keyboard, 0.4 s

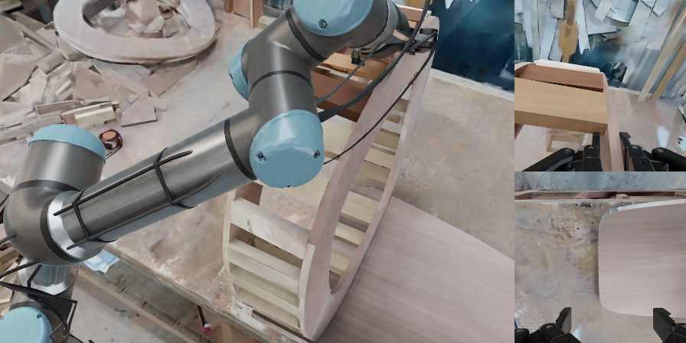R 545 684 158, 21 88 42, -86 -3 50, 87. L 241 424 624, 54 60 59, 83 -27 -49, 24. Camera 1095, 0 77 64, 100 0 0

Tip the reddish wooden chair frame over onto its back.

L> d15 f3 s9 i1 j1 x1
